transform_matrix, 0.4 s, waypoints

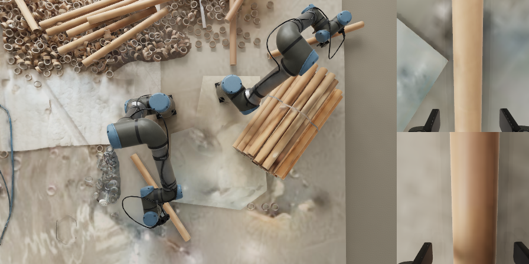R 187 -894 17, 1 -1 -100, -100 -7 0, 87. L -594 392 91, 0 0 -100, -32 95 0, 68. Camera -248 62 1624, 2 -1 -100, -25 -97 1
right matrix: 0.072 -0.997 0.005 0.187 -0.997 -0.072 -0.005 -0.894 0.005 -0.005 -1.000 0.017; gripper: 0.087
left matrix: -0.946 -0.325 -0.004 -0.594 -0.325 0.946 0.000 0.392 0.003 0.001 -1.000 0.091; gripper: 0.068

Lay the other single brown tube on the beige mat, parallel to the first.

right matrix: 0.072 -0.997 -0.002 0.186 -0.997 -0.072 -0.004 -0.894 0.004 0.002 -1.000 0.015; gripper: 0.013
left matrix: -0.946 -0.325 -0.004 -0.594 -0.325 0.946 0.000 0.392 0.004 0.001 -1.000 0.091
